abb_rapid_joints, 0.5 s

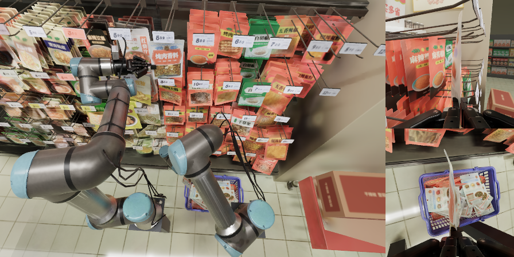R joints 130 -39 112 -144 -103 -126, 303 92 656, -9 -37 -92, -19 -90 38, 2. L joints 102 -84 100 -136 -168 -121, 551 242 1364, 30 -94 -18, -95 -30 0, 4. Camera -129 43 1941, 53 1 -85, 5 -100 2
T_ROB_R: MoveAbsJ [130.2,-39.0,111.7,-144.3,-102.8,-125.7], vmax, fine, tool0;
T_ROB_R: g_MoveTo 1.7;
T_ROB_L: MoveAbsJ [101.7,-84.2,99.5,-135.8,-167.5,-120.8], vmax, fine, tool0;
T_ROB_L: g_MoveTo 4.3;

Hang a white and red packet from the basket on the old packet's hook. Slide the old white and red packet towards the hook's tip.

T_ROB_R: g_MoveTo 0.5;
T_ROB_L: MoveAbsJ [102.3,-84.5,101.1,-142.7,-168.1,-118.2], vmax, fine, tool0;
T_ROB_L: g_MoveTo 0.1;
